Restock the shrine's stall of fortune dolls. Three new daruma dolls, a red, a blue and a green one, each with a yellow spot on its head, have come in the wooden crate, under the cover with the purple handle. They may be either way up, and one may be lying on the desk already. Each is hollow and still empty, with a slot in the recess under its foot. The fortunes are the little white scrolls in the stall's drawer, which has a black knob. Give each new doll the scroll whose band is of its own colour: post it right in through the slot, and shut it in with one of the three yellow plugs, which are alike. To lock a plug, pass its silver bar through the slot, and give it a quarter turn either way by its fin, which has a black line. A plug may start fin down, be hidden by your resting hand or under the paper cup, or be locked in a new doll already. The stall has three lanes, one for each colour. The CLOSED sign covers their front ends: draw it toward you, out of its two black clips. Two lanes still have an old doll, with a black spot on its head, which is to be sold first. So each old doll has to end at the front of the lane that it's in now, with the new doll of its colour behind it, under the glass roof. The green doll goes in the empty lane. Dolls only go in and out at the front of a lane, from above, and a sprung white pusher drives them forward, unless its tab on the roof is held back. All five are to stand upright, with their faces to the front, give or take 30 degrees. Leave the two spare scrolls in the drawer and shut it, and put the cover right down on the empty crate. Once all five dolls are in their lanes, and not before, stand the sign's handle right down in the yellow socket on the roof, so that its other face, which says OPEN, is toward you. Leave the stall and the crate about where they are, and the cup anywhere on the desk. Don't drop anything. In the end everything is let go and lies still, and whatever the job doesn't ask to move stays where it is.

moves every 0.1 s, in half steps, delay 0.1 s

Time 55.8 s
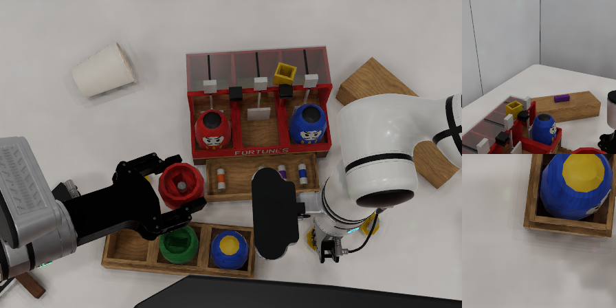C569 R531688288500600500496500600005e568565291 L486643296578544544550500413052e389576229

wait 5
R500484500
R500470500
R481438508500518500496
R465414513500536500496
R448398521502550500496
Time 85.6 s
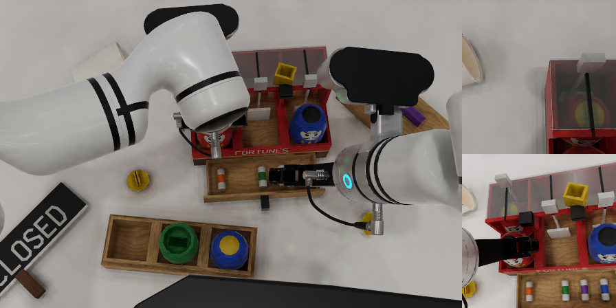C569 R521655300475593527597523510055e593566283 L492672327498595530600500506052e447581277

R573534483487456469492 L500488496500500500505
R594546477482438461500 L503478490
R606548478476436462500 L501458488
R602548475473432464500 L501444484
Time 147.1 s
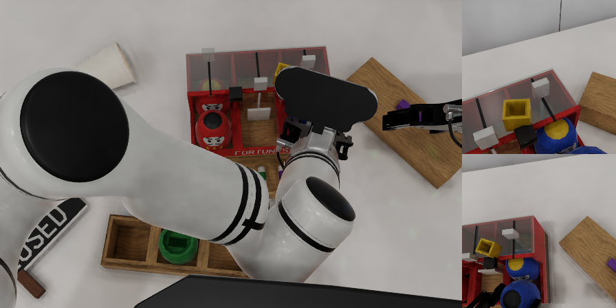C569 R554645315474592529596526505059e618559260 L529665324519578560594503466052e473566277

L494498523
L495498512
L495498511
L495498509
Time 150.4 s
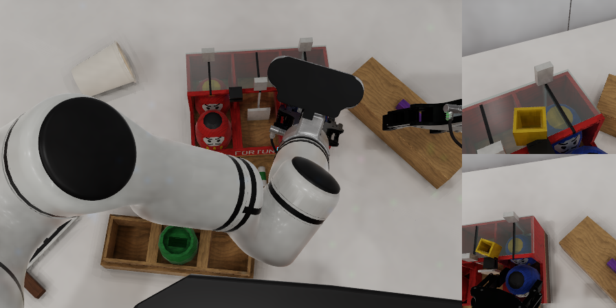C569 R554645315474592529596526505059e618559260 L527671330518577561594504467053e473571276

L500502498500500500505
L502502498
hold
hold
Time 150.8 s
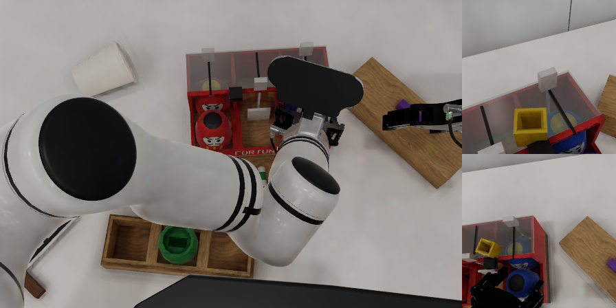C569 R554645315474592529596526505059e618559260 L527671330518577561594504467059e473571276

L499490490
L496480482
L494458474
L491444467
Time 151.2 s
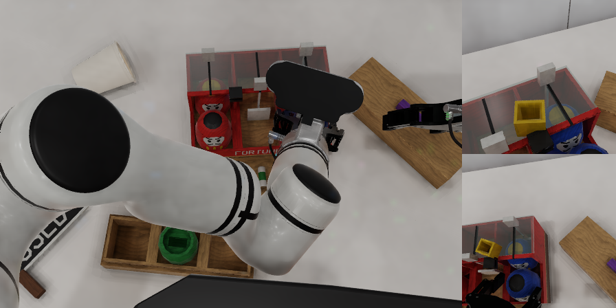C569 R554645315474592529596526505059e618559260 L526668325518578560595503468059e472567277

L494422480
L495406494
L494408503502496500500
L492420499498494500500e494424501
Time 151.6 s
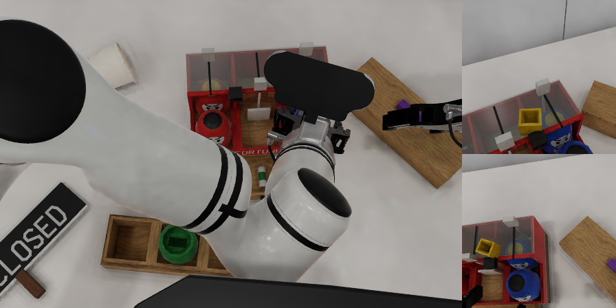C569 R554645315474592529596526505059e618559260 L525652321518578560595503468059e469556279

L480472476486486499460e498456500
L472518456478478498460
L458562436470470501472
L453582426466464501490
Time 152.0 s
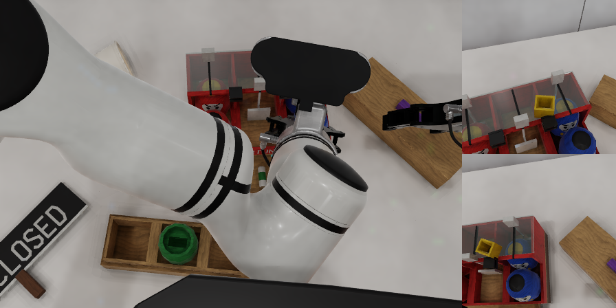C569 R554645315474592529596526505059e618559260 L519653313509586550599499483020e469552280

L455590428468464503500
L460588435472466505500
L477578472484482501500
L492570505494494501500
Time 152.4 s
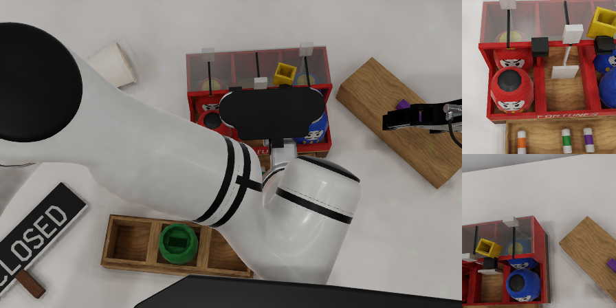C569 R554645315474592529596526505059e618559260 L511671303498594535600500505017e469561279

L501548514
L505532506
L504514504
L502504500
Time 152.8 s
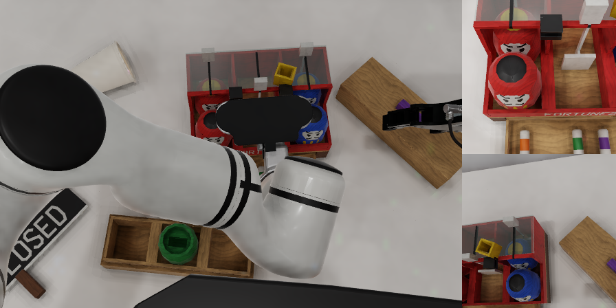C569 R554645315474592529596526505059e618559260 L511678305498594534600500506017e470567278

hold
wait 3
L500508504
L501516510
L499526514
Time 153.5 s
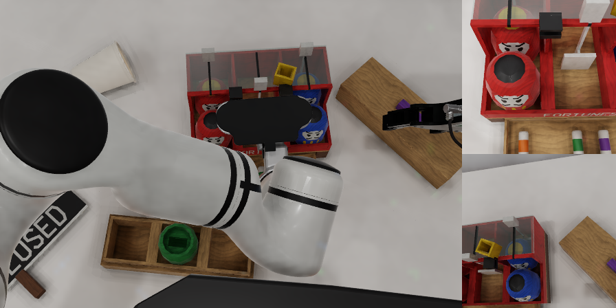C569 R554645315474592529596526505059e618559260 L511679306498594534600500506017e470569277

L499534514500502498500
L499534510
L501530508
L502520504
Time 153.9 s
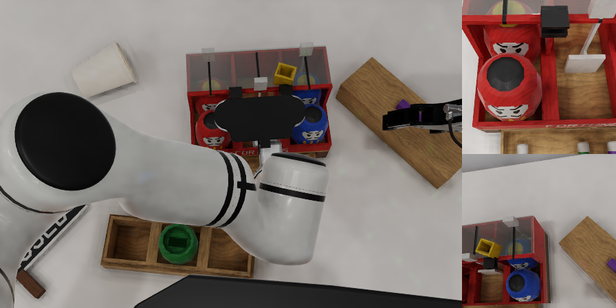C569 R554645315474592529596526505059e618559260 L510685310499594535600499505017e470573276

L502514500
L500508500498500500483
L500504498498500500483
L502500500500500500491
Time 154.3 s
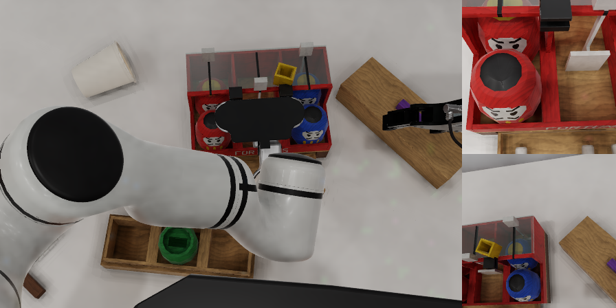C569 R554645315474592529596526505059e618559260 L510687310499594534600500504010e471575275

L500500500500500500491
L500500498500500500491
hold
hold
hold
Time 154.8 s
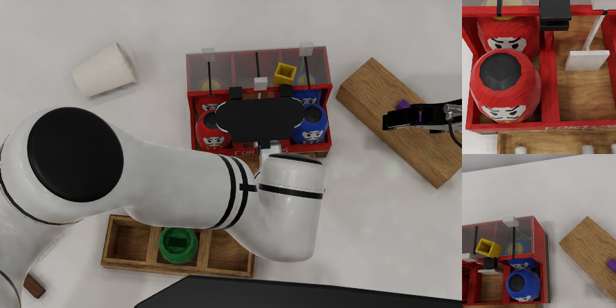C569 R554645315474592529596526505059e618560259 L510687310499594534600499504010e470574276

hold
R483506489502486504505 L500488496
R464514481505474508505 L501474492
R428528458511454515500 L501448488502498498491
R401536445520438520500 L499430484502496496491
R392538438522436526500 L483424491505474471491
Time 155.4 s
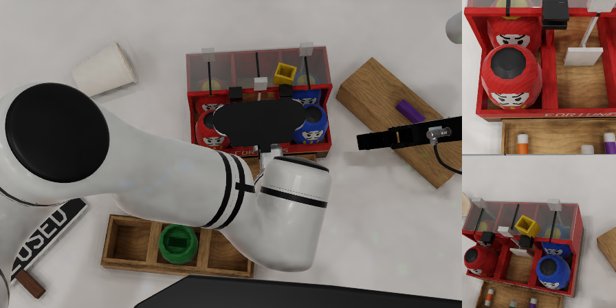C569 R541650308457586526586531540063e618566256 L511679304500594533600498506010e464569278

R390536440527436528500 L468424499509448447491
R390536442531442529500 L454426502502444438491
R388536442535446531500 L454424502498444434491
R395532445535452531500 L448428503492442432491e318512460
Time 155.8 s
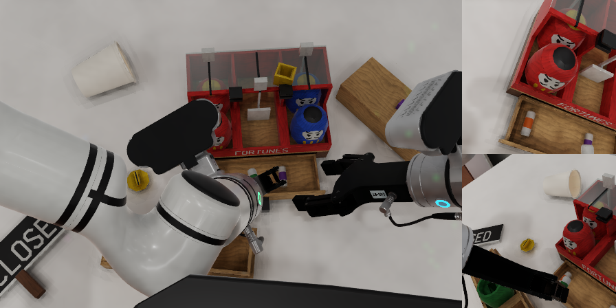C569 R519658296431570519549526584063e616580251 L506663302527588539578456544010e441564280

R431518466518476520500 L462462503495468462491e395502469
R428518464518476520500 L462460503493470463491
R445514473520476516500 L484466497493476468491
R426522455518476522500 L459468496485470463491
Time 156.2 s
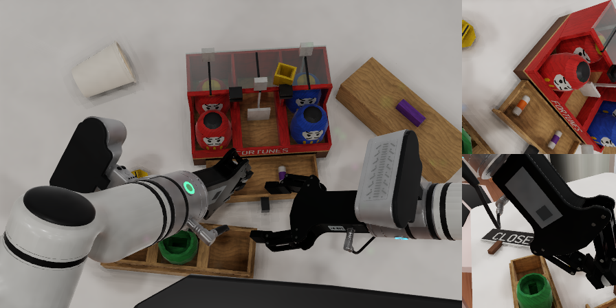C569 R506663289419557513526515595063e608595244 L499655301542580542549441563010e414566270

R406528456539466529500 L467438493476458438491
R412530456516480523500 L443438491468452433491
R432520482497496512500 L441440489462456433491
R466510499 L443438487458462432491e434456390
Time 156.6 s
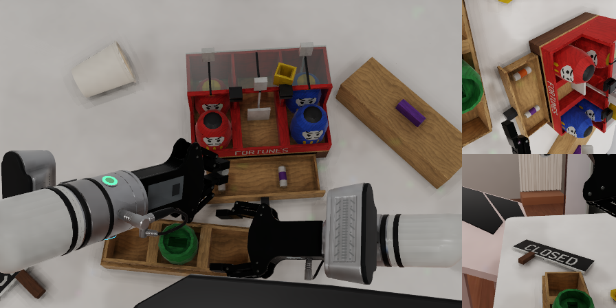C569 R492669284411545509510500599063e597607238 L494640299566562542497446584010e395565251

R486498497 L443438489454466432491
R496496498 L449438493454472438491
R498498498 L455438494457478442491
R498498498 L470454499472488460491
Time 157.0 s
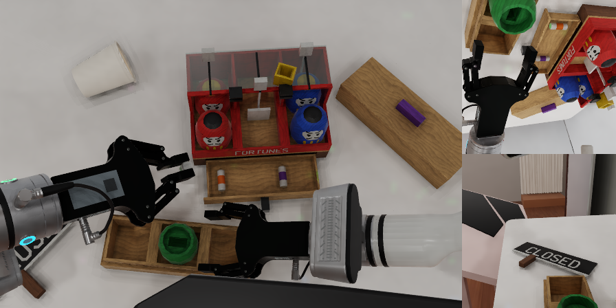C569 R490669284411544509510501600063e595608239 L485627296583540539461490592010e388557238

L480472502484494477491
L492486503493498491491
L496496504
L500498502
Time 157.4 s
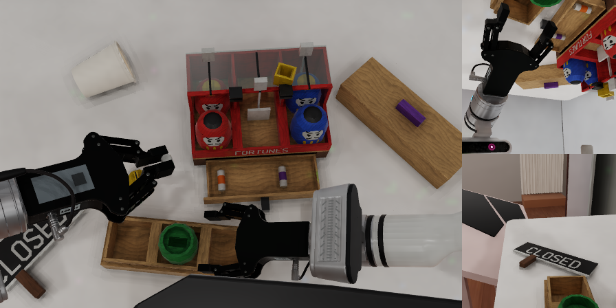C569 R490669283411544508510501600063e594609239 L483624296585534539458500591010e387555237

hold
R492506501
R484512501
R474516502
R468520503
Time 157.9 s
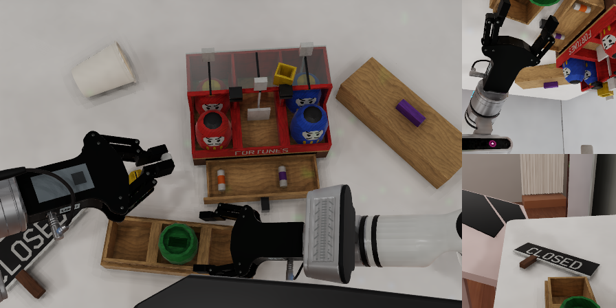C569 R487671284410544508510501600063e592610240 L483623296585535539458500591010e387555237

R468518501
R468516501
R472514503
R476512500
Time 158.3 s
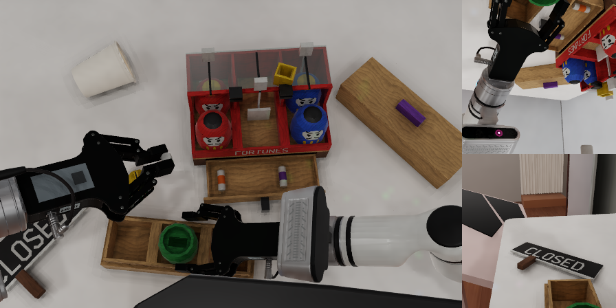C569 R481674284410544508510501600063e587612241 L483623296585535539458500591010e387555237

R484510501
R490508501
R496504500502502500460
R498502502502502500460
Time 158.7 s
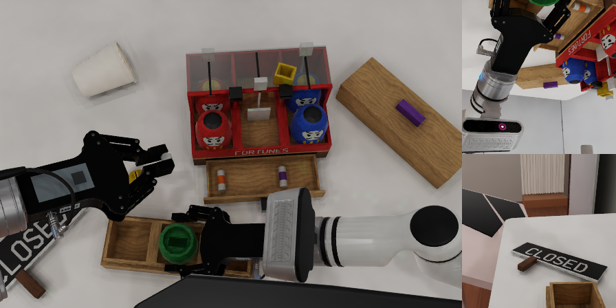C569 R478675285410543509510500600052e584613242 L483623296585535539458500591010e387555237

R500502500500500500460e505496508
R500502500500500500460e505496510
R504504504500500498460
R504504502
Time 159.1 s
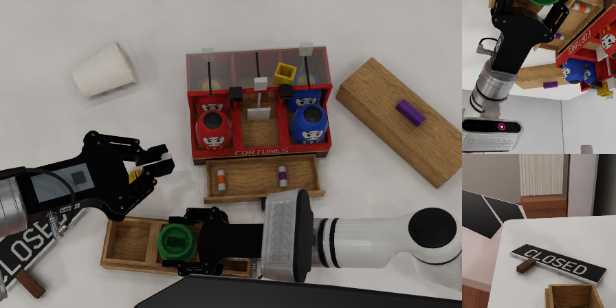C569 R478675285410543509510500600052e585613243 L483623296585535539458500591010e387555237

hold
hold
hold
hold
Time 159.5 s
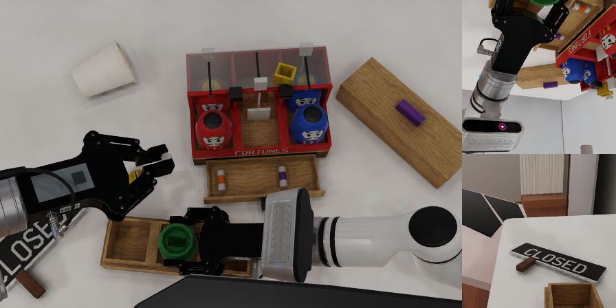C569 R478675285410544509510500600052e585612243 L483623296585535539458500591010e387555237

hold
hold
R502490500
R502480500
R498454500 L522502500500510500491
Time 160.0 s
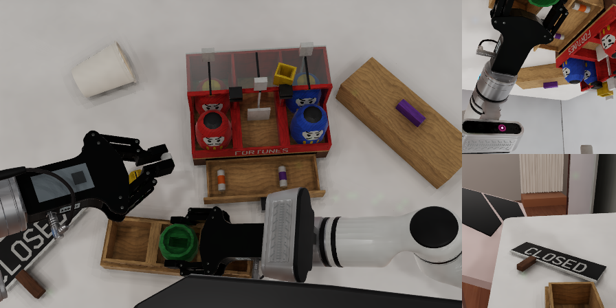C569 R479674284411544509510500600052e587611244 L483623296585535539458500591010e388555240

R498438500 L546504502500520500491
R500432504 L579502503502534498491
R505434506 L599506501502544498491
R532428525502512500490 L568510502504530498491
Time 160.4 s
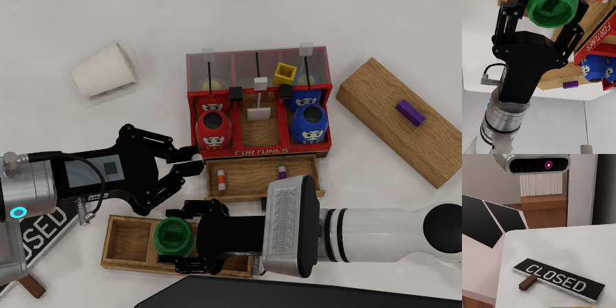C569 R478661284411544508510502599052e596605248 L495626297591535520478501598010e393557250

R562426545504524500490 L530514497504512498491
R577434553506528497490 L504526496
R579438551504528498490 L500524498
R558454539506520497490 L500518496
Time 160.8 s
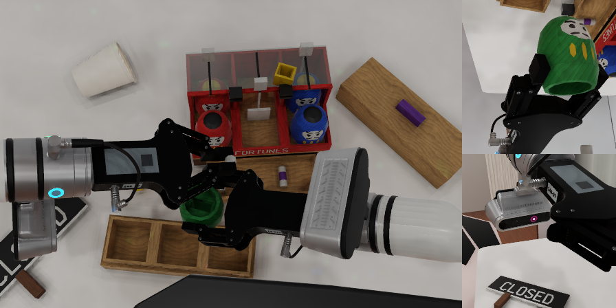C569 R491646294414544526530502595052e607595248 L499629297593534516483499599010e398560257

R538476521504512498490 L500512496
R514492501 L500506498
R504496500 L500504498
R498498496
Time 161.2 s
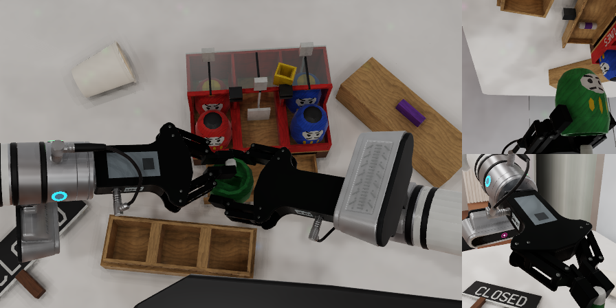C569 R496643297416544532535500594052e611592244 L499630296593534516483499599010e398562257

R498496498
R496496498
R496496498
hold
hold
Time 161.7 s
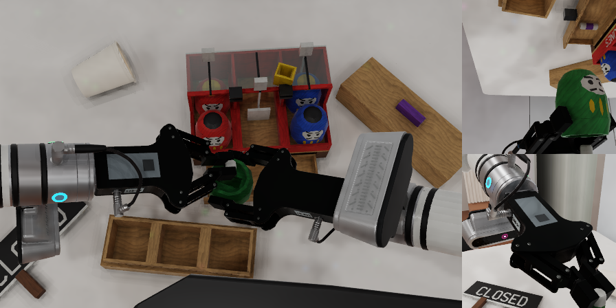C569 R496643297416544531535500594052e611593244 L499630296593534516483499599010e398562257

hold
L500504500
L498506500
L498510500498500502491
L500512498
L500510500
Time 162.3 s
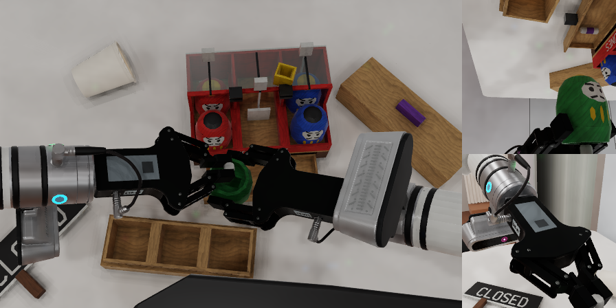C569 R496642296416544531535500594052e611593244 L499632296592535516483500599010e398563257

L500510500
L500512500
L502512498
L500514498
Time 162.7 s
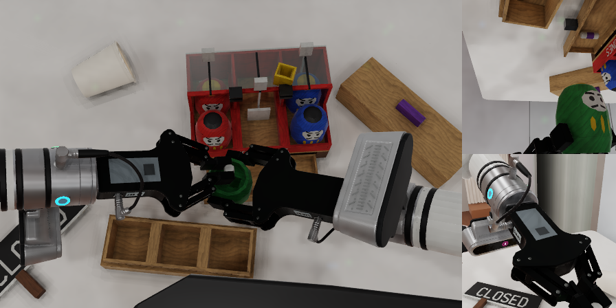C569 R496642296416544531535500594052e611593244 L499635296592535516483500599010e399565257

L500514498
L502510500
L502506500
L500504500
